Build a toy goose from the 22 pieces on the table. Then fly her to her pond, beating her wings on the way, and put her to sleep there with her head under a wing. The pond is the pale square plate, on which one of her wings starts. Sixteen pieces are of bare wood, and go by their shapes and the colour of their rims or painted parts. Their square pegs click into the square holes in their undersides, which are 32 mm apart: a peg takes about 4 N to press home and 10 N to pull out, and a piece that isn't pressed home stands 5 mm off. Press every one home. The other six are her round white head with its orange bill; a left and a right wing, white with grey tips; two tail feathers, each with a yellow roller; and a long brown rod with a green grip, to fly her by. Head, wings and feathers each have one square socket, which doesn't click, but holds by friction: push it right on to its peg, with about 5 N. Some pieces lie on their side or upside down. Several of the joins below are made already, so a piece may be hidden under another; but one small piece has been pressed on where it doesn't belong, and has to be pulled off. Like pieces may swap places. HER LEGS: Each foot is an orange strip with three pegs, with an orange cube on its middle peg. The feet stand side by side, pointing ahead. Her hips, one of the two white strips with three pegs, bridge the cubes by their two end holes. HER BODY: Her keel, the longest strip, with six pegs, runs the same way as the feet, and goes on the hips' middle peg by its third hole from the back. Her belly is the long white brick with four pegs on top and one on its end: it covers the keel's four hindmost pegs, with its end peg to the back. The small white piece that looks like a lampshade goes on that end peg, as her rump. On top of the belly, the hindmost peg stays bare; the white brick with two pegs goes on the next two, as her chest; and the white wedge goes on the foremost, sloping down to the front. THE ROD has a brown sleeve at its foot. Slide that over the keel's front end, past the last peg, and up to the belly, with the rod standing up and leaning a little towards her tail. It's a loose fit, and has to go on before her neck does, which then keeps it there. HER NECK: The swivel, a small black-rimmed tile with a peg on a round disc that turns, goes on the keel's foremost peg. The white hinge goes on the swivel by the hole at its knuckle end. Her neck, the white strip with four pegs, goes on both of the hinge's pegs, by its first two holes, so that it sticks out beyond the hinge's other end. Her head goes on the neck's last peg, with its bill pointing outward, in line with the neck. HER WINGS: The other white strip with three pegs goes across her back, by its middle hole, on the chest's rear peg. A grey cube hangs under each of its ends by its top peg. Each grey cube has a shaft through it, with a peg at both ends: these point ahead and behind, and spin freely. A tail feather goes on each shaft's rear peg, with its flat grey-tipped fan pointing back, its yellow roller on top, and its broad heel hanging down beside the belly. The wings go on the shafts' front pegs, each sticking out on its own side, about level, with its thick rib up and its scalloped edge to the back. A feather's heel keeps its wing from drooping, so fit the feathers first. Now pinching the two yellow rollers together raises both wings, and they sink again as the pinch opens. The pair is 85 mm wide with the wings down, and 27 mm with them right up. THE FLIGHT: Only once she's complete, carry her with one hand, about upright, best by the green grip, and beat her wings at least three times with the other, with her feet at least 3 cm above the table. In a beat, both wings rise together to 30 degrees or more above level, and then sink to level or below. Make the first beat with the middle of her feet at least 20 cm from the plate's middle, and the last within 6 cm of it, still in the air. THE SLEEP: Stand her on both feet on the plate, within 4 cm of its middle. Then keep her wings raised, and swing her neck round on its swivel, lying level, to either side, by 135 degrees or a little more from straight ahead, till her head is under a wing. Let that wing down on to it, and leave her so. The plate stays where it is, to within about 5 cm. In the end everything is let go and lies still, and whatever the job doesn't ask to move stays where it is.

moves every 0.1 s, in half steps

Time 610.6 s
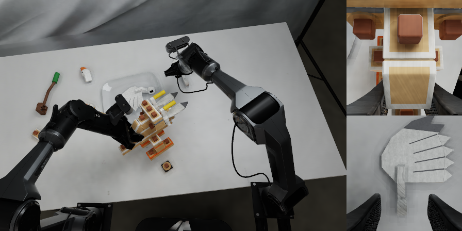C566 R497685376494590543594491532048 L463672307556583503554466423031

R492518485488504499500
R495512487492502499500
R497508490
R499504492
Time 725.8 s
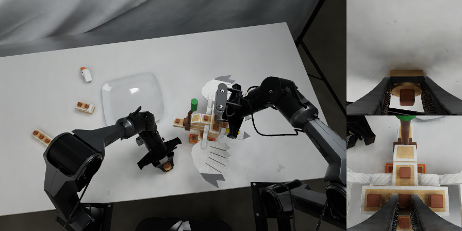C566 R524666315452587511521499598013 L482706286528586457584500554031

R497500506
R497500506
R497500506
R495500506
R497500506
R497500506 L498482502
R495500506 L498460504
R497500506 L499432514504490498490
R497500506 L499408524508482497490
R495500506 L502394538513472493490
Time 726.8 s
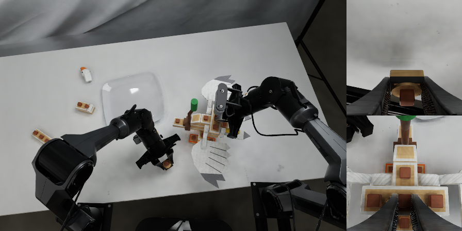C566 R524666315452587511521499598013 L483698288531587461580498560031

R495500506 L501388550515464492490
R497500506 L496390554515458492490
R497500506 L494394554513456491490
R495500506 L496406558509456493490
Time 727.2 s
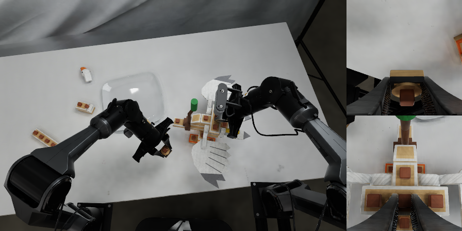C566 R524666315452587511521499598013 L483683296542587476564490576031

R495500506 L497418564505456492490
R497500506 L500440572496454496490
R497500506 L502458579492454497490
R497500506 L503480585486456499490
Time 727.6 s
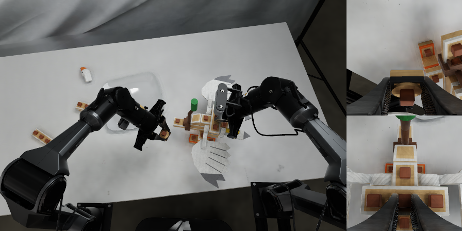C566 R524666315452587511521499598013 L483675307549586488542489590031

R495500506 L503500587482458500490
R495500506 L503502563484470500490
R497500506 L506506553486476500490
R497500506 L511506545488478499490
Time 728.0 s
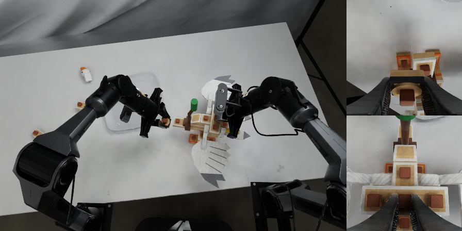C566 R524666315452587511521499598013 L484678318550586489526497597031

R497500506 L511506545490478499490
R497500506 L508502535492484499490
R495500506 L514498522496490498490
R497500506 L519496510
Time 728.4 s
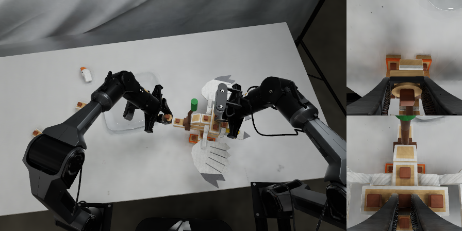C566 R524666315452587511521499598013 L485681322551586489518502598031

R497500506 L521496506
R495500506 L524494505
R497500506 L524494505
R495500506 L524494505
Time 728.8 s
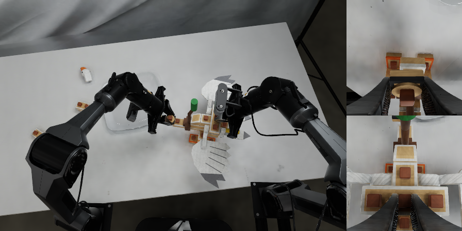C566 R524666315452587511521499598013 L488682321551585488517503598031

R495500506 L522494504
R497500506 L519492506
R497500506 L515490506
R495500506 L511488507
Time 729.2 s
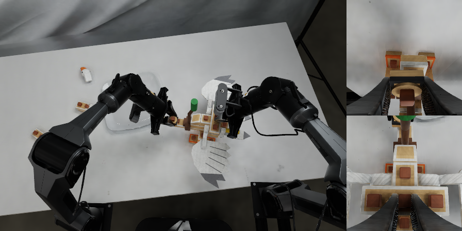C566 R524666315452587511521499598013 L490683321551585488517503598031

R497500506 L507488509
R497500506 L507488509
R495500506 L507488509
R495500506 L507488509
R497500506 L505490507
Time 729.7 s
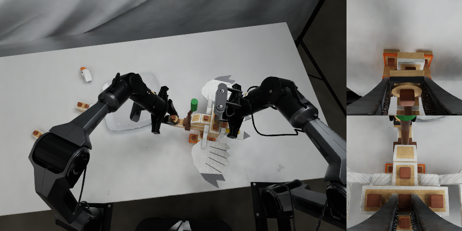C566 R524666315452587511521499598013 L490682321551585489517502599030

R495500506 L504494502
R497500506
R497500506
R497500506
R495500506
R495500506 L504502500504504502490
R497500506 L508504503506508505490
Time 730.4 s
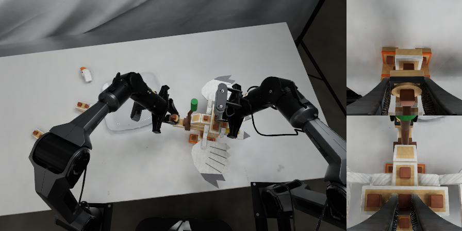C566 R524666315452587511521499598013 L492681322552585490517501598030

R497500506 L508508501504506502490
R497500506 L504512498
R495500506 L500514500
R495500506 L500512500
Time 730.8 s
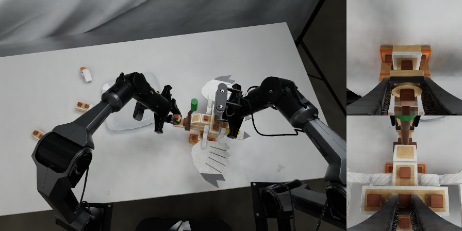C566 R524666315452587511521499598013 L493682322551585490519500598030

R497500506 L498510498
R497500506 L498510498
R495500506 L496508498
R497500506 L496508498
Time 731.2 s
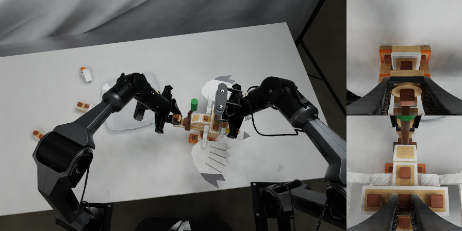C566 R524666315452587511521499598013 L493682322551585490519500598030

R497500506 L496508498
R497500506 L496508498
R495500506 L496506498
R495500506 L496506498
R497500506 L496506498
R497500506 L496504498
R495500506 L496502498
R495500506
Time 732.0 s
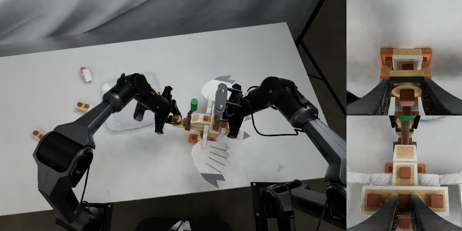C566 R524666315452587511521499598013 L493683322551586490519501598030

R497500506
R497500506
R495500506
R495500506 L498500504
R497500506 L495500506
R497500506 L495500506
R497500506 L497502506
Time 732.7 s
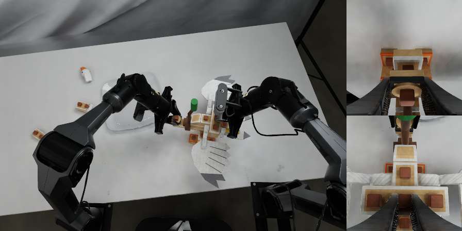C566 R524666315452587511521499598013 L493683322550586489520500598030

R495500506 L498504504
R495500506 L500506504
R497500506 L498508504
R497500506 L498510504
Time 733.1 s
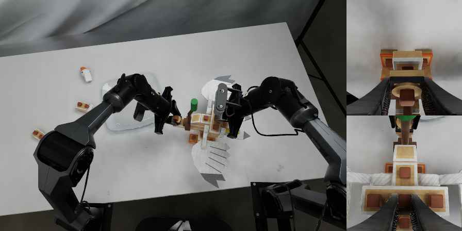C566 R524666315452587511521499598013 L493684322550586489521500598030

R497500506 L498508504
R495500506 L498508502
R495500506 L498508502
R497500506 L498508502
R497500506 L498508502
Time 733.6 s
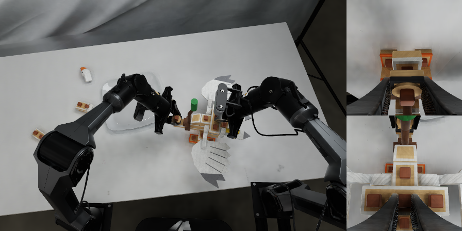C566 R524666315452587511521499598013 L493684322550586490521500598030

R497500506 L498508502
R497500506 L498508502
R497500506 L498506502
R497500506 L498506502
R497500506 L498506500
R497500506 L498506500
R497500506 L498494500
R497500506 L498482500
R497500506 L498480500
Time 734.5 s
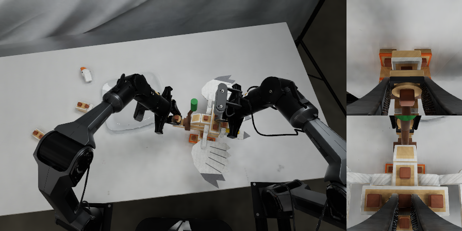C566 R524666315452587511521499598013 L493684322551585490519500598030

R497500506 L498478500
R497500506 L500482502
R497500506 L500486500
R497500506 L500488500
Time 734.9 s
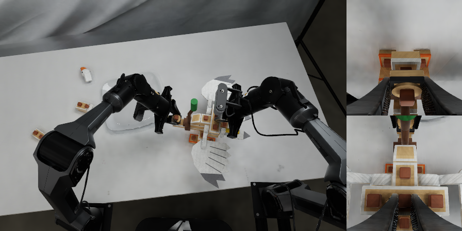C566 R524666315452587511521499598013 L493684322551586490519500598030

R497500506 L500490500
R497500506 L500490500
R497500506 L500492500
R497500506 L500492500
R497500506 L500492500
R497500506 L500492498
R497500506 L500490498
R497500506 L500492500
R497500506 L500492500
R497500506 L500492500
R497500506 L502492500
R497500506 L502492500
R497500506 L502494500
R497500506 L502494500
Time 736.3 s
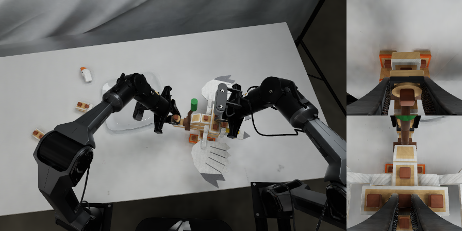C566 R524666315452587511521499598013 L492683322550586490520500598030

R497500506 L504494500
R497500506 L504494500
R497500506 L502496500
R497500506
R497500506
R497500506 L502498496
R497500506 L505498492
R497500506 L505498494
R497500506 L502498496
R497500506 L500500496
R497500506 L500502496
R497500506 L500504496
R497500506 L500506498
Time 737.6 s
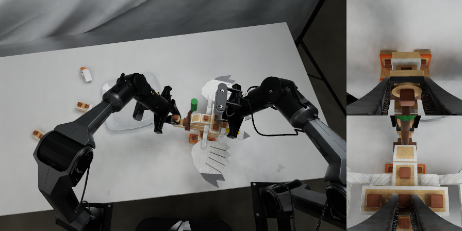C566 R524666315452587511521499598013 L492683322550586490520500598031

R497500506 L500508500
R497500506 L500510500
R497500506 L500508500
R497500506 L500508498
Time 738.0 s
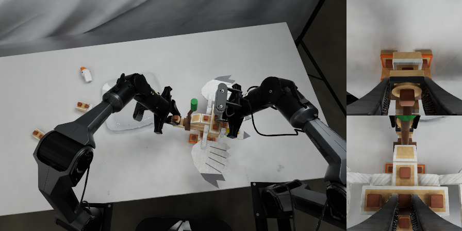C566 R524666315452587511521499598013 L492684322550586489520500598031

R497500506 L500508498
R497500506 L498508500
R497500506 L498508500
R497500506 L498506500
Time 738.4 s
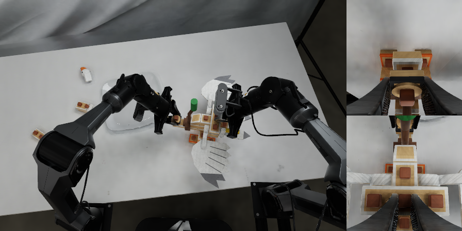C566 R524666315452587511521499598013 L493684322551586490520500598031

R497500506 L498506500
R497500506 L498506500
R497500506 L498506500
R497500506 L498506500
R497500506 L498506500
R497500506 L500506500
R497500506 L500508500498500504490
R497500506 L504506504500500502490
R497500506 L509502507502498500490
R497500506 L511500509
R497500506 L511498511504498498490
R497500506 L507504509502498500490
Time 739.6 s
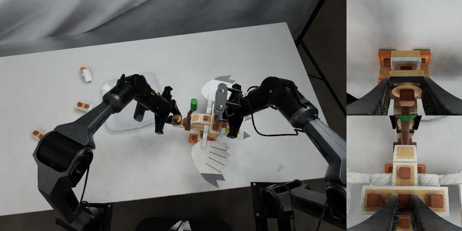C566 R524666315452587511521499598013 L493684322551585491519499598031

R497500506 L503510506502500502490
R497500506 L502512504
R497500506 L500508500500502502490
R497500506 L500496496498504500490
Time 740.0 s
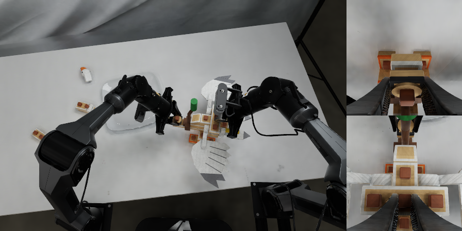C566 R524666315452587511521499598013 L493685322551586491519500598031

R497500506 L500494496
R497500506 L500494498
R497500506 L500494500
R497500506 L502494500
R497500506 L502494498
R497500506 L502494498
R497500506 L502496500
R497500506 L500496500
R497500506
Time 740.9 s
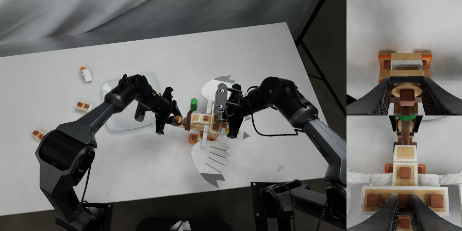C566 R524666315452587511521499598013 L493685322551586490519500598031

R497500506
R497500506
R497500506
R497500506
R502506500500500498490 L498504502
R507512495496498496490 L494508503
R509516491495498493490 L492520501498500504490
R509520489495496493490 L488526499497500506490
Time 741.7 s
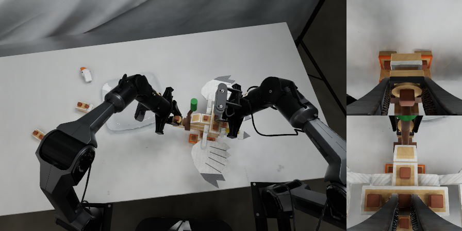C566 R524666315452587511521499598013 L493685322550586489521500598031

R509520491495498493490 L488526499495498506490
R509522491493498493490 L486532497495500506490
R511526489493498493490 L485536494495500508490
R513526487493496491490 L483540494495500510490
R513528487493496491490 L481542492493500509490
R513526487493496491490 L479546492493500511490
R513524487493496491490 L477550489491500511490
R513522487493498491490 L477550489491500511490
R513522487493498491490 L479548490493500511490
R513524487493496491490 L479548490493500511490
R513524487493496491490 L479548490493500511490
R513524487493496491490 L479548490493500511490
R513524487493496491490 L479548490493500511490
R513524487493496491490 L477548489493500511490
R513524487493496491490 L479548490493500511490
R509514493496498496490 L491524493495500506490
R502504496500500498490 L500502496500500500490
R504504498 L502500496
R509520491495498493490 L493522493498502504490
R514530485491496491490 L485536492495502508490
R516532486491496491490 L485538492495502508490
R516534484489496489490 L481546488493502511490
R518534484489496489490 L479552486493504511490
R518534482489496489490 L478556484491504513490
R520536482489494487490 L476562481490504515490
R520538480489494487490 L474564481490504515490
R520538480489494487490 L470570479488504517490
R520538480489494487490 L468574478488504517490
R520536480489496487490 L466576476488504519490
R520536480489496487490 L468576478488506519490
R520538480489494487490 L468572480488504517490
R520538480489494487490 L468572478488506517490
R520538480489494487490 L468572478488506517490
R520538480489494487490 L468572478488506517490
R520538480489494487490 L468572476488506517490
R520538480489494487490 L468572476488506517490
R520536480489494487490 L470572477488506517490
R513524487493496491490 L481544488493502509490
R509512493496498496490 L490516497498500504490
R504504498500498498490 L496502500500498500490
R513522489495496493490 L487528493495500506490
R520538480487496489490 L477548488493502511490
R520540480487496487490 L475550487493502511490
R520540478487494487490 L472560483491502513490
R525544475486494484490 L468568480488504517490
R527548473486494484490 L464576478488504519490
R527550471484494484490 L462580476486504519490
R529552469484492482490 L461584474486504521490
R529552469484492482490 L460582476486506521490
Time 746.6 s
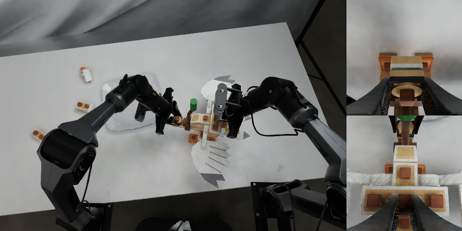C566 R524666315452587511521499598013 L493686322550586489520501598031

R527552471484492482490 L459586473486506521490
R527552471484492484490 L457588471486508523490
R529552471484494482490 L455592469484508522490
R529552469484492482490 L455594467483508524490
R529552469484492482490 L455594467483508524490
R529552471484492482490 L455592467484508522490
R529552471484494482490 L455590467484508522490
R529552471484494482490 L455590467486508523490
R529552471484492482490 L455590467486508523490
R529552471484492482490 L455592467484508522490
R529552471484492482490 L455594467484508522490
R529552469484492482490 L455592467484508522490
R513516489495498493490 L478548482491504513490
R495478510508502505490 L498504496498500502490
R497484508506502503490 L498506496498500502522
R500494504 L494510495496500502522
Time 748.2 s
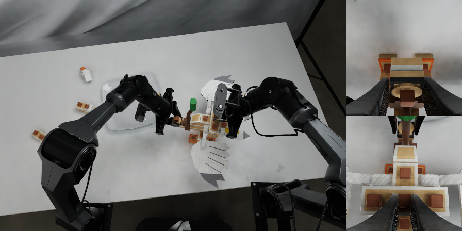C566 R524666315452587511521499598013 L493687322549586488521502598041

R502498504 L478486500496500504519
L465456506
R502498502 L469454511
L452456515508498503500
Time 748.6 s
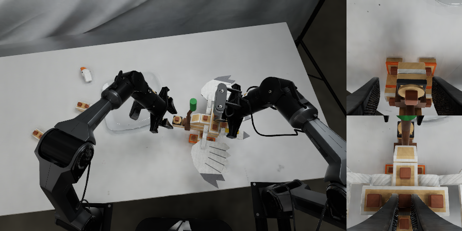C566 R524666315452587511521499598013 L488684322547587485522505597052

L434466515511500507500
L426470514511500509500
L417486507511502511500
L411500501511504513500
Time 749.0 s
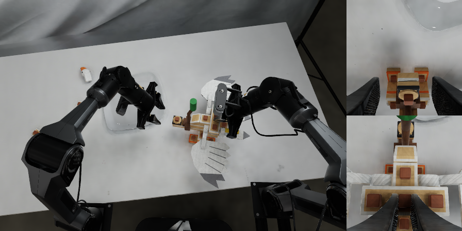C566 R524666315452587511521499598013 L477680324543590489523501597052

L407510500512504515500
L436506499511502511500
L438506501511502511500
L429506504513504511500
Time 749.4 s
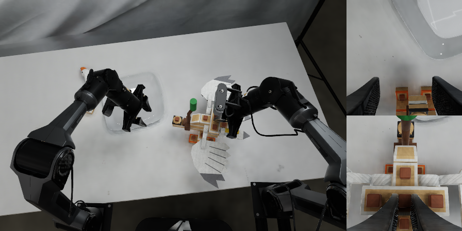C566 R524666315452587511521499598013 L465682323536593490526500597052

L417508503515506514500
R500496502 L437506505513502509500
R500498502 L435506503513502511500
L429506502515502514500
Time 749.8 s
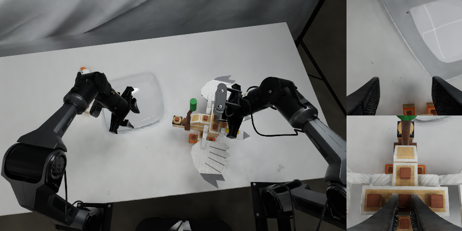C566 R524666315452587511521499598013 L454684323530595493528499596052

R500496504 L416508499514506516500
R500498502 L437504503513504511500
L436504501513504511500
R500498502 L430506501513504513500
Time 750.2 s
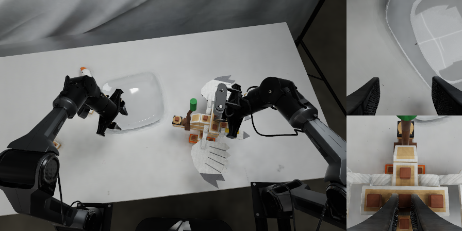C566 R524666315452587511521499598013 L443685322523597495531497595052

R502498502 L416508497514506516500
L436504501513504511500
L436504499513504511500
R500496502 L428504496513504513500
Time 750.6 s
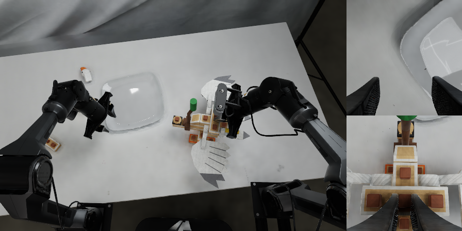C566 R524666315452587511521499598013 L432686320517599498534496594052

L416506493512506517500
L436504497511504513500
R500498504 L436504497511506513500
R500498504 L428504494512506515500
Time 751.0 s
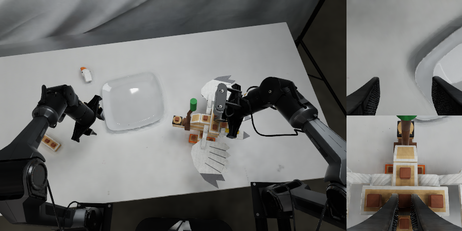C566 R524666315452587511521499598013 L420687319510600501538496593052

R500496502 L416506491514508518500
L436504495511506513500
L436504495511506513500
R500498502 L428504492510506515500
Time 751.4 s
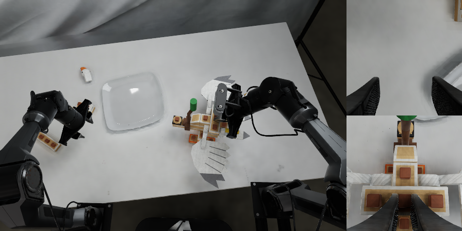C566 R524666315452587511521499598013 L409689317503600503541496591052

R500498502 L415504487512508517500
R500496502 L436502493511506513500
L436502493510508515500
L431502491510508517500
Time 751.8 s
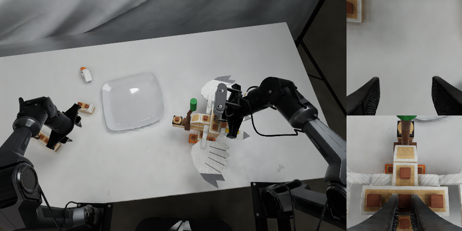C566 R524666315452587511521499598013 L398690314496600505544497590052

R500498502 L417504485512510519500
R500498504 L439502491510506515500
R500498504 L443500492510508515500
R500498502 L443500490508508515500
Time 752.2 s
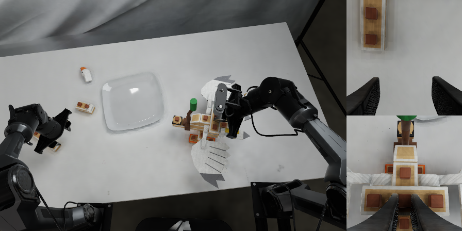C566 R524666315452587511521499598013 L388691311489599508548498588052

L441500488508508515500
L445500490509506513500
L460498496509506511500
L468498497507506509500
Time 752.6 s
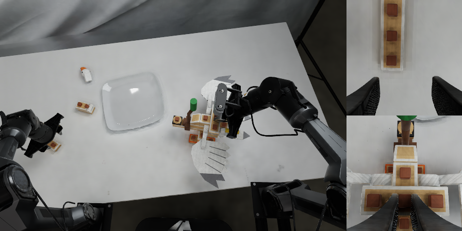C566 R524666315452587511521499598013 L380692309484598509551500586052

L472498497507504509500
L476498497507504507500
L478498498507504507500
L480498498507504507500
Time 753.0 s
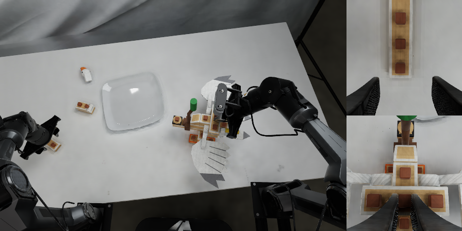C566 R524666315452587511521499598013 L377692307482598510552501585052

L480498498505502507500
L480498500505502507500
L484498502505502507500
L489498505508502505500
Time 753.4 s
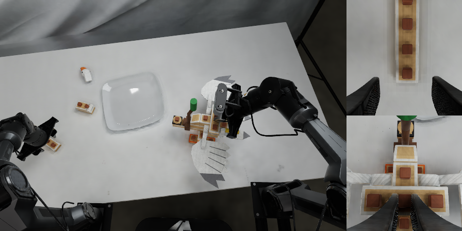C566 R524666315452587511521499598013 L374692307480598510553502585052

L493498505506502505500
L498498504506502503500
L498498504506500503500
L498498504506500503500
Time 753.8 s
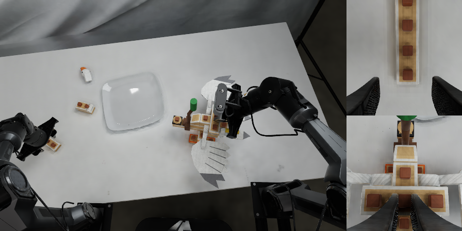C566 R524666315452587511521499598013 L374693307480597511554502584052

L498496504
L498496504
L498496502
hold
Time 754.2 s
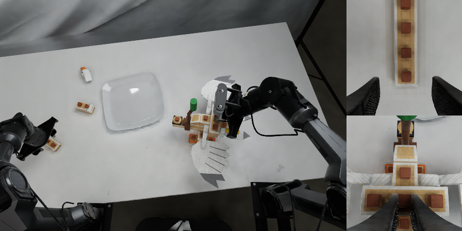C566 R524666315452587511521499598013 L374692307479597513554500584052

hold
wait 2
L496520504
L493538509
L493534507
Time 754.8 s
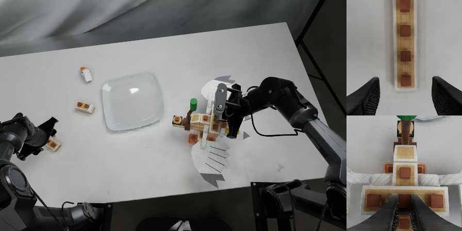C566 R524666315452587511521499598013 L373694308478597514554500584052

L493540507
L493540505
L493542505
L496534502
